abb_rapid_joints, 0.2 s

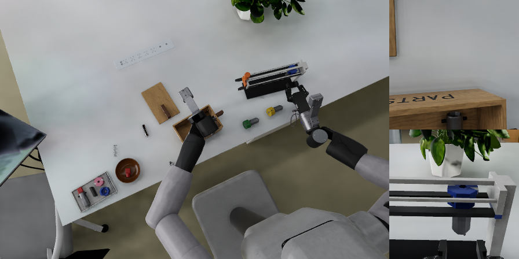R joints -7 54 -33 -89 50 -26 -30, 494 -401 86, 98 -16 -15, -16 -99 0, 33. L joints -57 16 67 -71 -136 33 72, 497 15 65, 16 -19 -97, 11 -97 21, 37. Camera 283 172 1120, 20 -9 -98, -41 -91 0
T_ROB_R: MoveAbsJ [-7.0,54.2,-32.7,-88.9,50.4,-25.6,-29.8], vmax, fine, tool0;
T_ROB_R: g_MoveTo 33.2;
T_ROB_L: MoveAbsJ [-56.8,15.9,67.4,-71.2,-136.0,33.1,71.6], vmax, fine, tool0;
T_ROB_L: g_MoveTo 37.1;

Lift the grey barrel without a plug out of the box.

T_ROB_R: g_MoveTo 33.4;
T_ROB_L: MoveAbsJ [-57.2,13.4,68.2,-65.0,-133.8,35.0,68.2], vmax, fine, tool0;
T_ROB_L: g_MoveTo 36.2;
